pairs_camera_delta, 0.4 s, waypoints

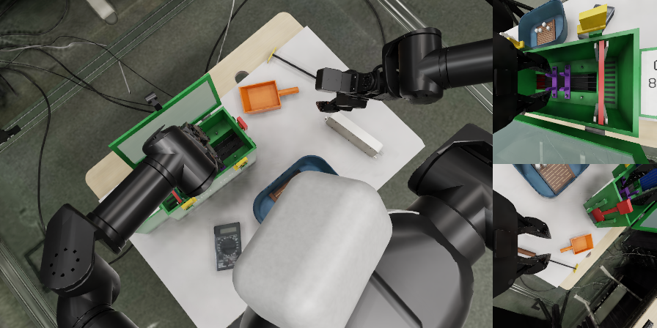R 192 -182 1142, -39 -8 92, 11 -99 -4, 40. L -89 -29 1125, 18 5 98, -62 -77 15, 45. Camera 1222, 0 -19 -98

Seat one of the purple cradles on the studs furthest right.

R: position x=+75 y=+53 z=-16 rotation rx=-8.2 ry=+3.3 rz=+18.5 grip=+4 | L: position x=+0 y=+0 z=+0 rotation rx=+0.1 ry=+0.2 rz=+0.0 grip=-14
